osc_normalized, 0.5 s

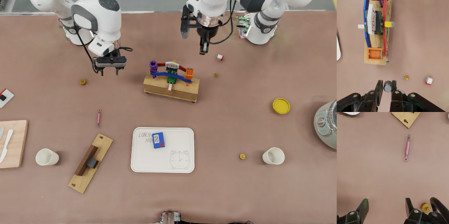R 349 -283 173, 24 -24 -94, 22 -93 30, 59. L 324 143 318, 1 0 -100, -99 10 -1, 15. Camera 852 20 1050, -33 -2 -94, -1 100 -2

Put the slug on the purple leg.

[0.252, -0.152, -0.158, 0.120, 0.109, -0.104, -0.42, 0.013, -0.288, 0.145, 0.004, 0.012, -0.036, 1.00]
